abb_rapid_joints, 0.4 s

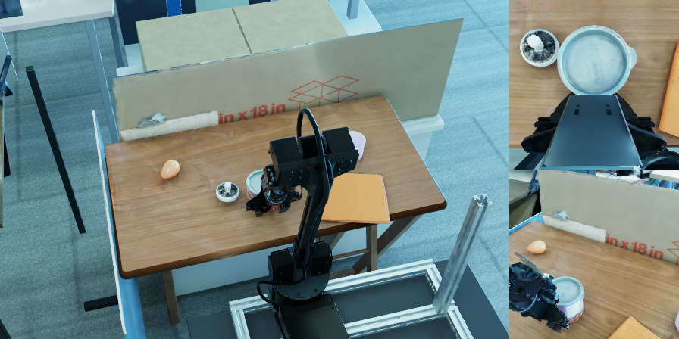R joints -2 -12 70 2 6 -2, 192 -10 27, 42 -1 -91, -3 -100 0, 35. Camera -545 235 980, 65 -19 -74, -28 -96 0
MoveAbsJ [-1.8,-12.2,70.0,2.4,6.2,-1.7], vmax, fine, tool0;
g_MoveTo 35.5;

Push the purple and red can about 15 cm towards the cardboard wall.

MoveAbsJ [-2.0,-1.7,58.2,2.0,6.8,-1.8], vmax, fine, tool0;
